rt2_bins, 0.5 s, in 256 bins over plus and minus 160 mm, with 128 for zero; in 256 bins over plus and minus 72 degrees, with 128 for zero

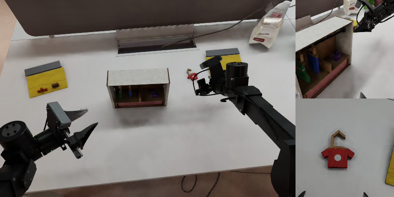R 617 -248 67, 72 27 -64, 34 -94 0, 48. L 421 159 198, 56 -81 -18, -82 -57 0, 50. Camera 155 7 756, 50 -3 -87, -8 -100 0

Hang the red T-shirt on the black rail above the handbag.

0 149 136 97 128 129 129 136 128 128 128 128 128 128 108
